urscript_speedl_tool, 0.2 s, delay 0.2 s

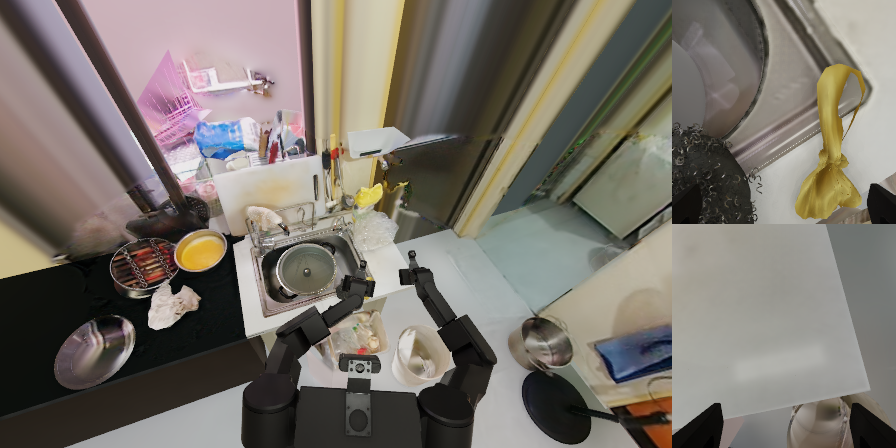R 347 1135 631, -6 87 50, 99 0 12, 64. L 132 1155 592, 11 86 49, 97 1 -23, 84. Camera 1231, 2 78 63, 100 -3 0

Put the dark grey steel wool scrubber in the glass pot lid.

speedl(in_tool([0.000, 0.000, 0.000, 0.00, 0.00, 0.00]), a=5) # right
rq_move(90) # right
speedl(in_tool([-0.044, -0.092, -0.036, 0.21, 0.03, -0.31]), a=5) # left
rq_move(38) # left
